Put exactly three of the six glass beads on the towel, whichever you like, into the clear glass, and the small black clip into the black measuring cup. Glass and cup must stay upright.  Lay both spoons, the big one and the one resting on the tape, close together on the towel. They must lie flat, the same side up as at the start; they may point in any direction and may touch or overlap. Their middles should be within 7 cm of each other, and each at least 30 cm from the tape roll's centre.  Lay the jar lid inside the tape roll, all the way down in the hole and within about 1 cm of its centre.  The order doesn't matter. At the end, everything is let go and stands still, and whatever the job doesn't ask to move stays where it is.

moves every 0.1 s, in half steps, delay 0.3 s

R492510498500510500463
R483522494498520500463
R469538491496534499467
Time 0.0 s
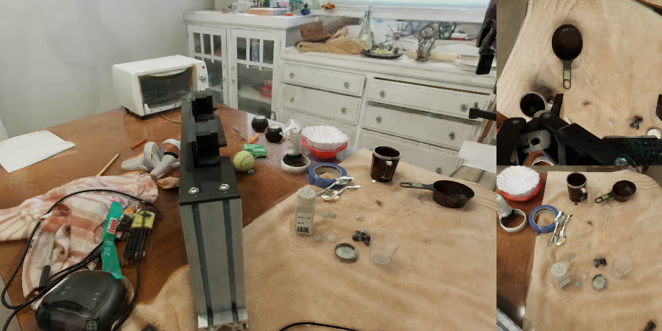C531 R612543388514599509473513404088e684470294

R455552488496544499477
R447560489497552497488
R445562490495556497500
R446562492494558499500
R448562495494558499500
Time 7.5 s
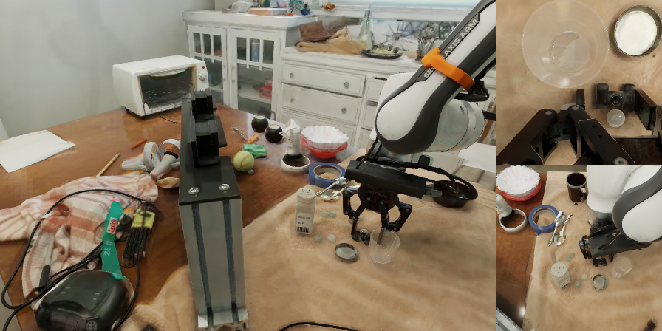C531 R564622374487597479416500554052e625469335

R495506505
R495508505
R500500500
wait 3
R500500500500500500460
R500500500500500500460
R500502500500500500460
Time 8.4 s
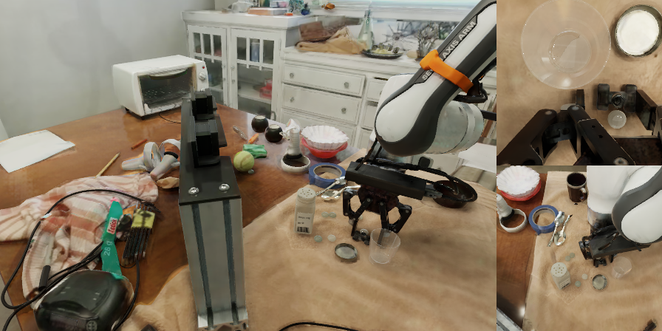C531 R564623374487597479416500554052e625469336

R502504498500500500462
R502504498500500500465
R502504498500500500465
R502504498500500498465
R502504498
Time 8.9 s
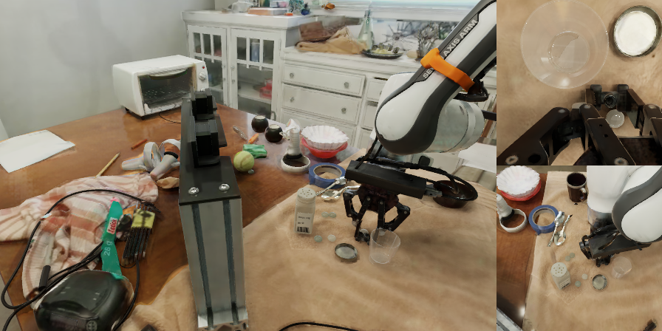C531 R563622374486597480416500554035e625469335

R502504498
R502504498
R502504498
R504478501
R505452503
R528416514502494498490
R551384521503488497490
R578392529503482495490
R597414533505480495490
R609442534506478493490
R586468521503482495490
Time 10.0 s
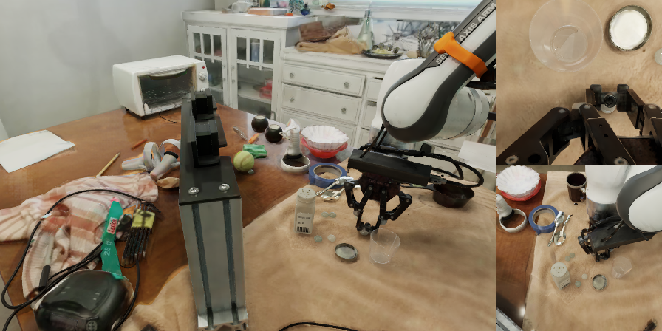C531 R565614377488597481413499550035e630467332

R584480520503480495490
R587486525503478495490
R598488531506474493490
R580486526503480495490
R582484528503480495490
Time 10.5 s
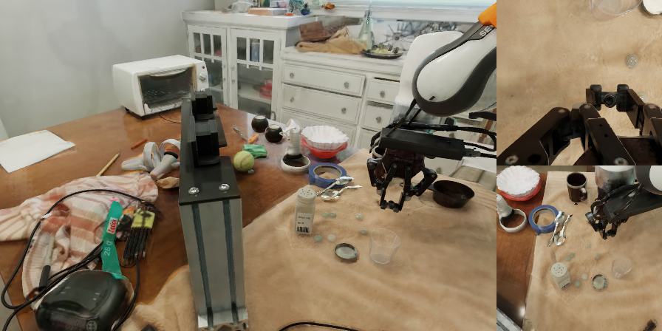C531 R579607383491598485408498539035e641463326

R584484529505478497490
R595484535505474495490
R578484525505480497490
R582484528505480497490
R583484530507476497490
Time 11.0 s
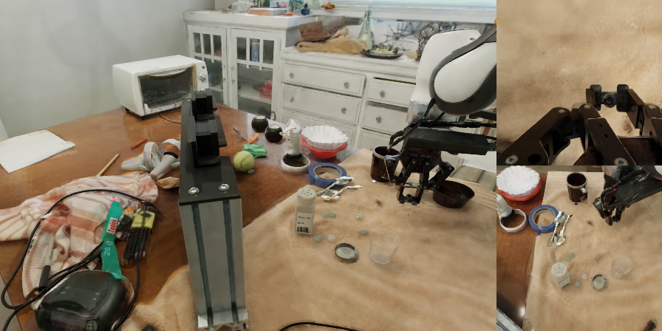C531 R592607389496599488404499526035e645462326

R594486537509474498490
R576486529507480497490
R579488532508480500490
R581488534510478500490
R584490537510476500490
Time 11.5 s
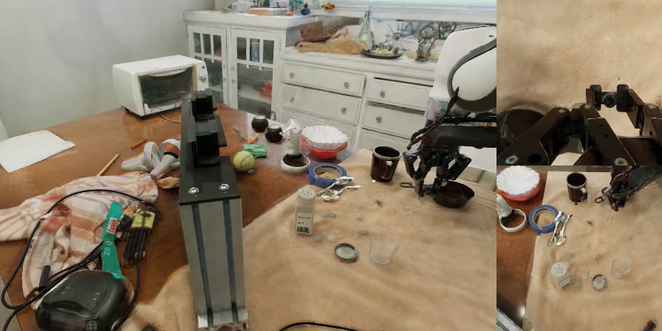C531 R606606395499600491401500513035e649462325

R575490531508480500490
R566494527508482500490
R555498522508484500490
R549502519506486499490
R543502518506488499490
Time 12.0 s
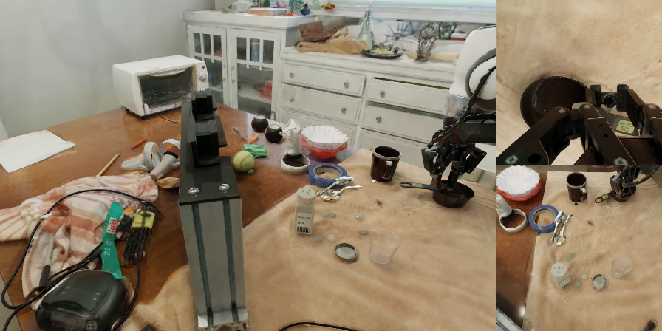C531 R618606401499600495400499501035e652462324

R539502517504490499490
R537504516504492499490
R535504516504492499490
R533506515505492497490
R533506515503492497490
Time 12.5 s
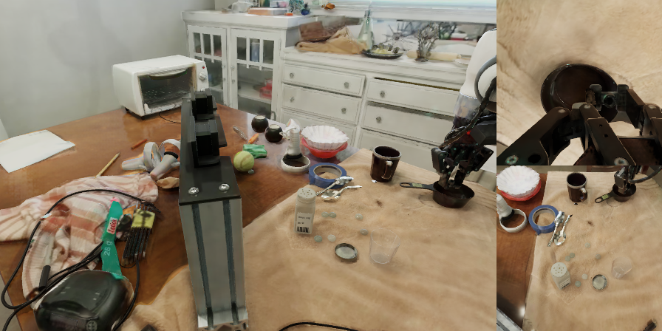C531 R624607404499600498400499494035e653462324

R532506513503494497490
R526504512
R522502511
R519500508
R519498508
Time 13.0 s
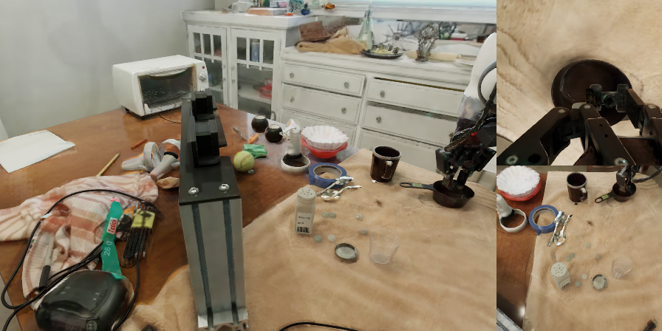C531 R627608405499600499400499490035e653462325

R517498508
R513498507
R511498506
R511498506
R511498506
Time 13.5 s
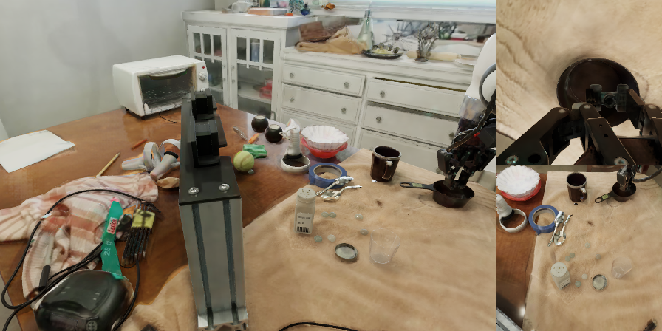C531 R628609406499600499401499490035e653462326

R509498506
R507498504
R503498503
hold
hold
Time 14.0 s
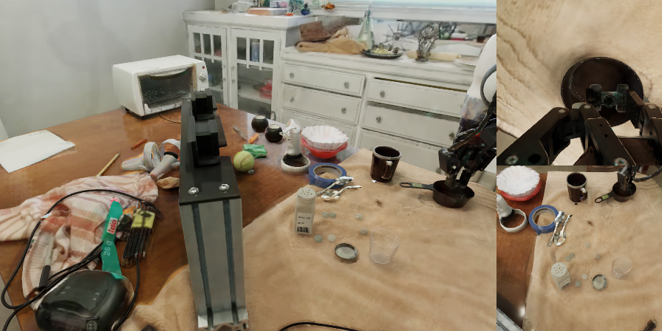C531 R630609406500600500401500489035e653462326

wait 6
R499516506
R498534508
R499542506
R498548500
R497538497
R495524497
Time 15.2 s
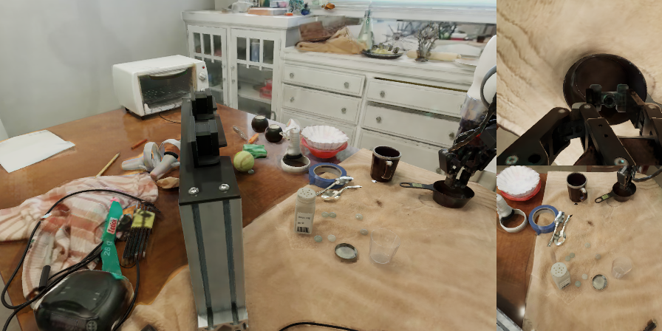C531 R630610407500600501401500489035e653462327

R492514498
R490506500
R490504500500502502514
R490504500500502502507
R490504500500502502507
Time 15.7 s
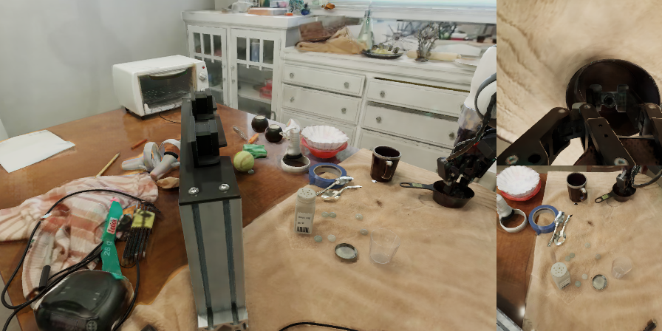C531 R631615407501600500401501488035e650463332

R490504498
R490478498
R492454498
R468442485498494502500
R447436470496488501500
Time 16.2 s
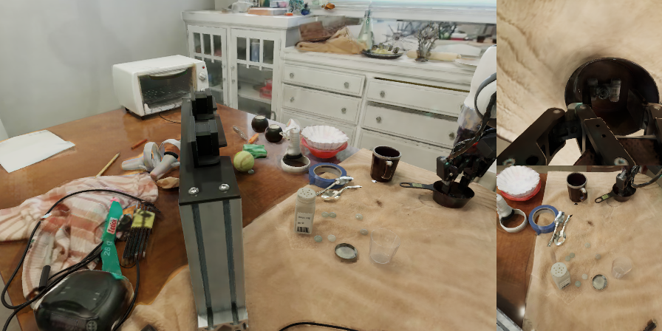C531 R631614407501600501401501488041e650463331

R439444462496488501500
R424460455496486499500
R419476450496482499500
R414488444497480497500
R413496440497480497492
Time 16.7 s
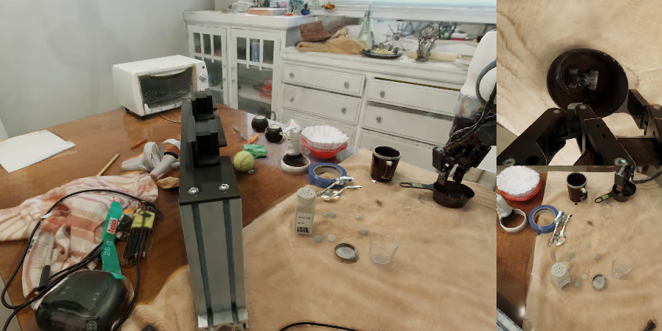C531 R624607407499600501402499482041e653462325

R411498438497480497492
R413500438497480497495
R413500440497480497500
R413500440494482499500
R412502444494482499500
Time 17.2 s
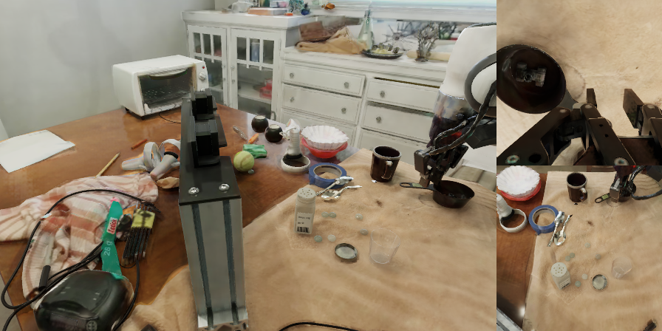C531 R607604400499600502406500467033e652462323

R411502446494482499500
R410504452495480497500
R408504453495480497500
R408506453495480495500
R410508454495480495500
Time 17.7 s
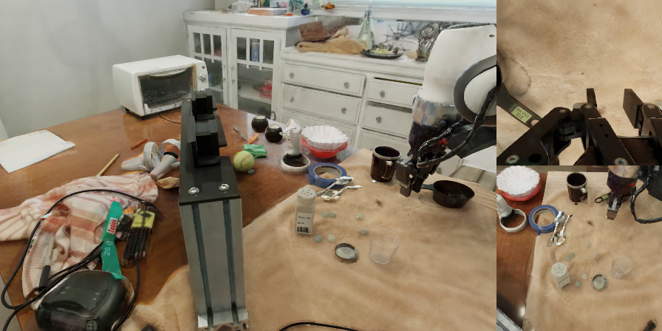C531 R591604391498600502412500453033e648462322

R417508457495482495500
R436508466493486494500
R451518471493490494500
R462526475493494496500
R470532477495496497500
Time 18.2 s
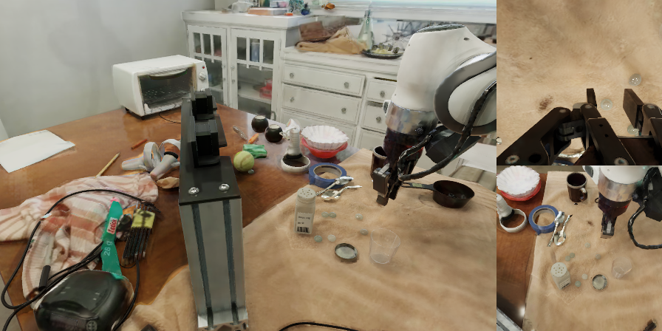C531 R576604385498600503419500441033e643462323

R472532480495496497500
R473528484496496499500
R474524486
R476522487496496499500
R476522487
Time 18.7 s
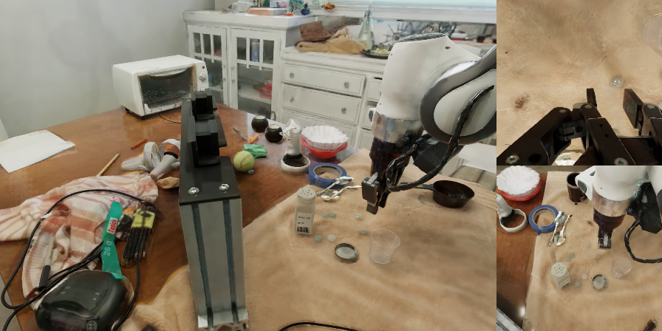C531 R569607382500600501423501436033e638463326

R474520486
R478518487498498502500
R482514488
R488510489
R490508490
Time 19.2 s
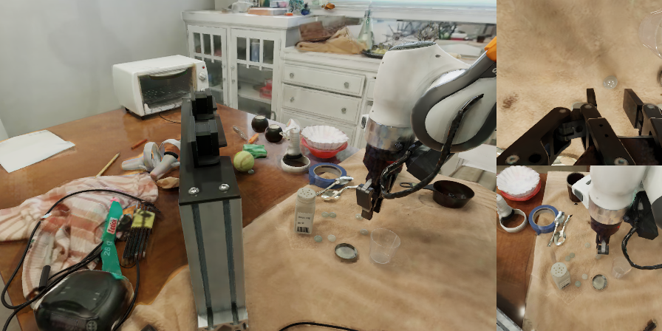C531 R566610381500600501425501434033e634465328

R490506490
R490506490
R490506490
R490506490
R492506490
R495504495
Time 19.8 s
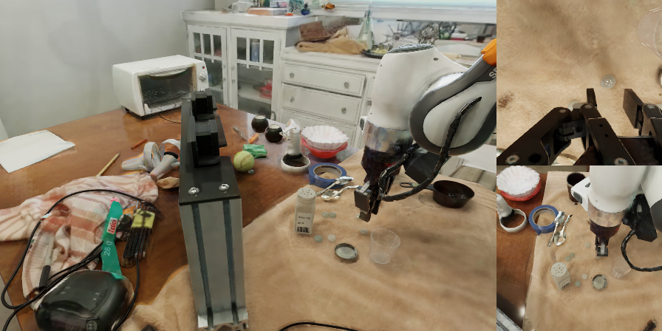C531 R566611380500600501425501434033e633465329

R498502498
hold
hold
hold
R500518502
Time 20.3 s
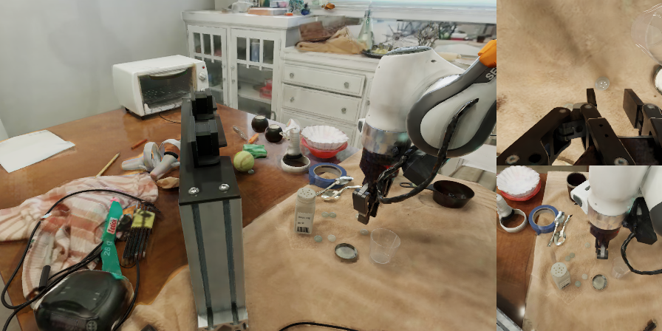C531 R565612379500600500425500434033e632465329

R502532502
R502540502
R503542503
R503536503
R503530503
R502524502
R501518504
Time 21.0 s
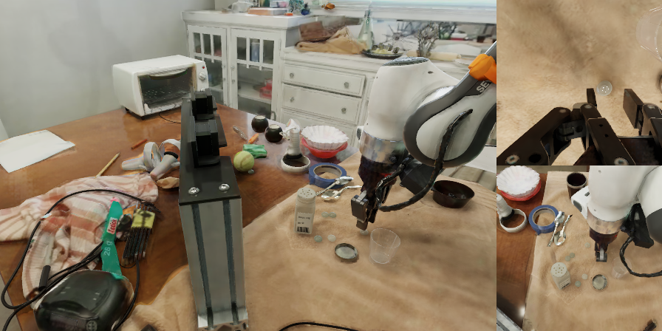C531 R564616379499600500425499434033e629466331

R500516502
R500516500
R500514500
R500510500
R500506500
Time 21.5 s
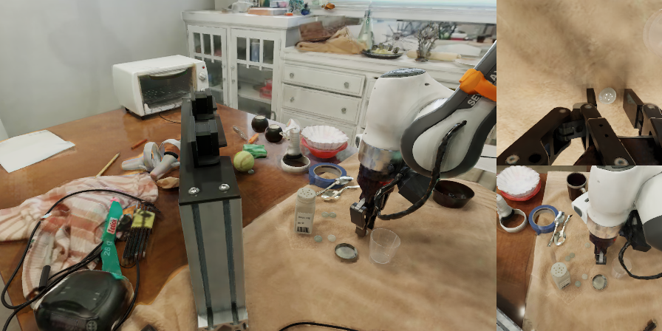C531 R565621379500600500425500434033e625468333

hold
hold
hold
hold
R500498500500500500466
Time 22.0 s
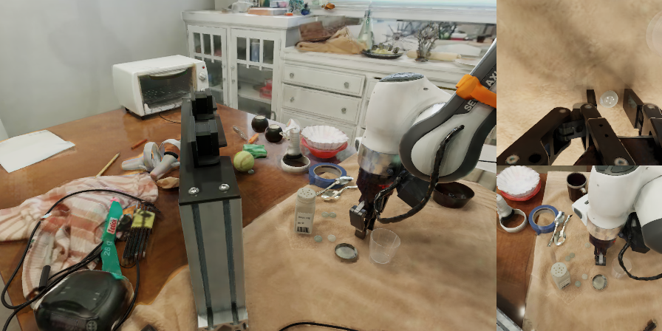C531 R565622379500600500425500434033e624469334

R502498500500500500466
R502500500500500500470
R502500498500500498480
R502500498500500498483
R502500498500500498483
R502500498500500498483
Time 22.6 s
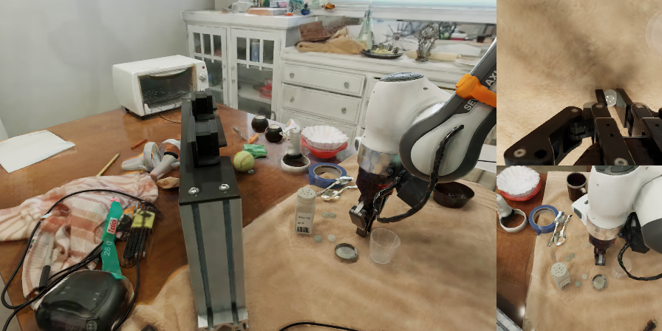C531 R564622379499600500425500434017e624469334

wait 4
R502476498
R502452498
R504412491
R506374483
R511370449
R516378417
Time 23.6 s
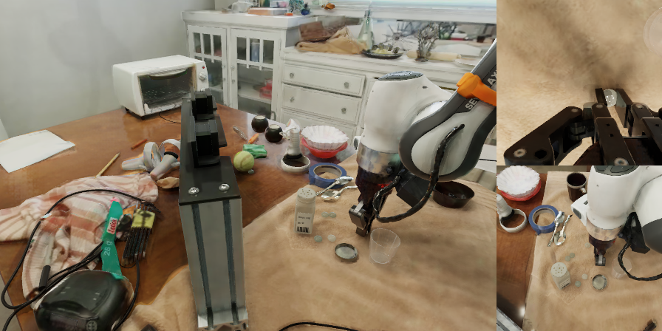C531 R564621379500600500425500434017e626468333

R520422408
R527460414
R529488433
R527500451
R522502464
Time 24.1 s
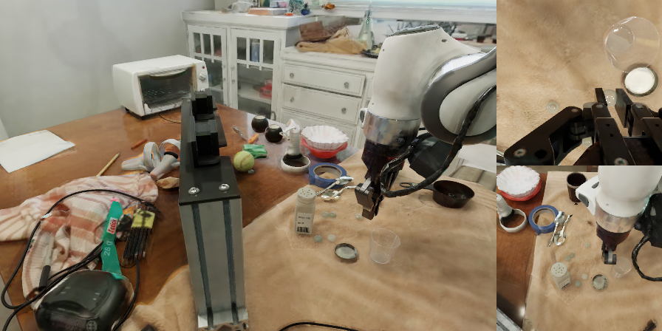C531 R562603371500600500425500434017e639463323

R517500471
R514498474
R512498474
R510498473
R509496477
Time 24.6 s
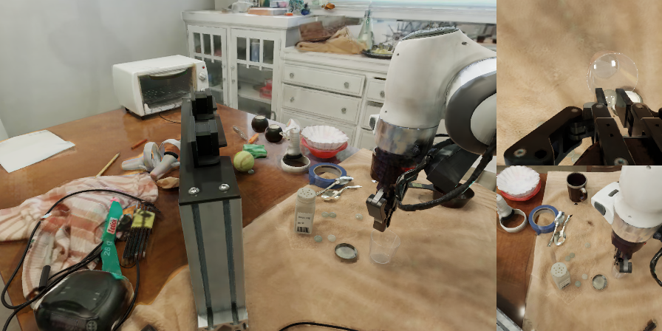C531 R564603363502600500425501434017e642462319

R508494483
R508494490
R508494492
R508494493
R506494493
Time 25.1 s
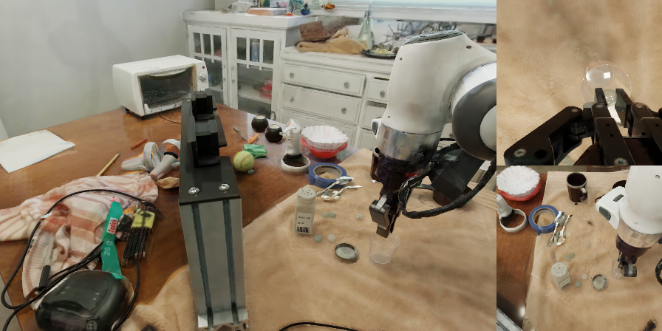C531 R565604360502600499425501433017e643462318

R506492493
R506492493
R506494493
R506494493
R506494493
R506494493
R506494493
R506494493
R505494495
R505496497
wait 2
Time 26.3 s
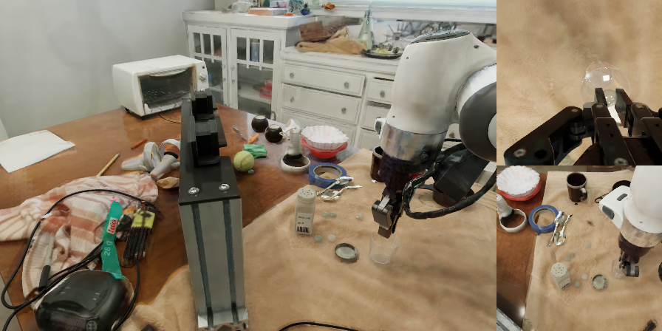C531 R566603359501600500425501434017e644462318

hold
R498502502
R496502501
R497502503
R497502503
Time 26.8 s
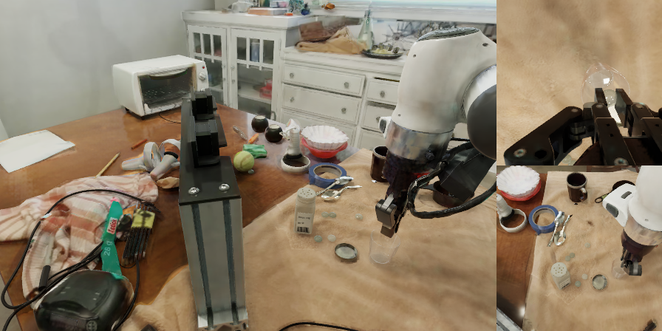C531 R566603359500600501425500434017e646461317

R497502503
R497502503
R497502503
R497514505
R496524509
R496530507
R499534506
R499532504
R499530504
R499522504
R499516504
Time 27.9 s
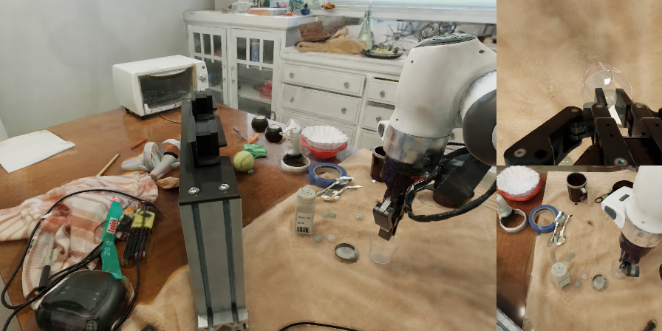C531 R566605359500600501424500434017e643462318

R499512504
R499508504
R499506504500498500514
R499504504500498500506
R499502504500498500506
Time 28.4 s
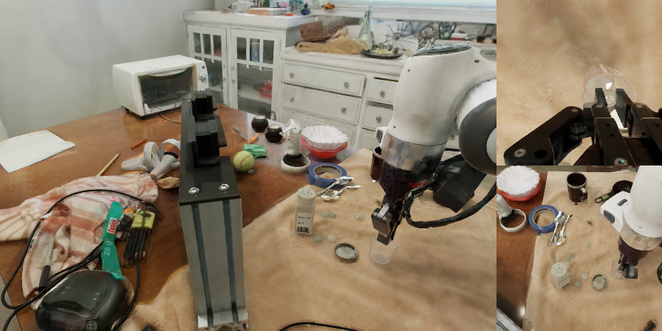C531 R566608359500600500424500435017e641462319

R501502504
R502476502
R502448502
R491436523498484500500
R484432544498470498500
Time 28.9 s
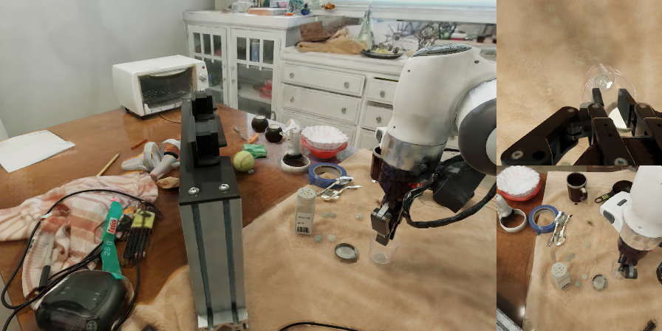C531 R566608359499600500424500435022e641462319

R476448562498458498500
R474468574497450495500
R472486580497448493509
R470498583497446493509
R465506585498444491506
